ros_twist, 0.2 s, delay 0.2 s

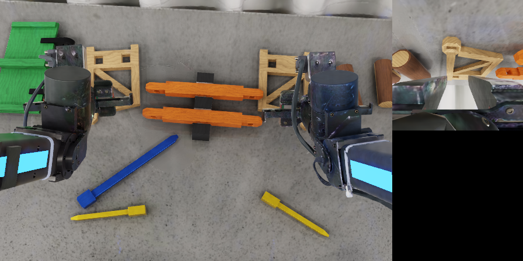R 521 -179 46, 69 4 -72, -5 100 1, 35. L 530 199 44, 72 7 -69, -9 100 1, 36. Camera 163 2 834, 35 1 -94, 2 -100 0

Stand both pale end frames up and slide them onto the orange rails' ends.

right_twist: {linear: {x: 0.001, y: -0.001, z: 0.003}, angular: {x: 0.01, y: -0.02, z: 0.01}}
right_gripper: {position: 0.037}
left_twist: {linear: {x: 0.000, y: 0.000, z: 0.000}, angular: {x: 0.00, y: 0.00, z: 0.00}}
left_gripper: {position: 0.034}
